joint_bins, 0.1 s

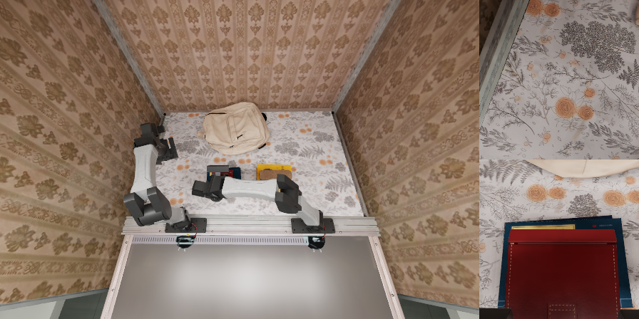R joints 80 125 110 -65 38 76, 151 129 96, 63 3 -78, 2 -100 -2, 24. L joints 17 79 72 -57 -1 -2, 274 390 167, 41 14 -90, 32 -95 0, 73. Camera -171 4 956, 50 4 -87, 1 -100 -4

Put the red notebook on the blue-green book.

124 131 128 131 124 125 0 128 128 128 128 128 128 251
